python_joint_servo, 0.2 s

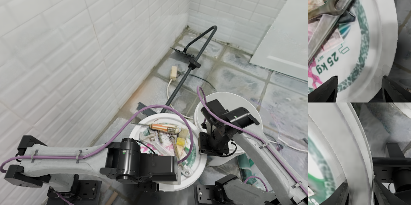R joints 27 65 63 -88 -10 31, 126 -214 385, -7 16 -98, -8 -98 -16, 25. L joints -90 93 98 -80 -9 4, 28 -22 443, 16 -25 -96, -98 2 -17, 50. Camera -108 -19 1077, 55 1 -84, 4 -100 2
right.servo_j([0.466, 1.127, 1.103, -1.537, -0.175, 0.545])
right.gripper.move(0.025)
left.servo_j([-1.568, 1.625, 1.702, -1.398, -0.160, 0.068])
left.gripper.move(0.050)

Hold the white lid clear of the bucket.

right.servo_j([0.537, 1.153, 1.092, -1.434, -0.112, 0.614])
right.gripper.move(0.000)
left.servo_j([-1.577, 1.676, 1.741, -1.443, -0.121, 0.113])
left.gripper.move(0.049)
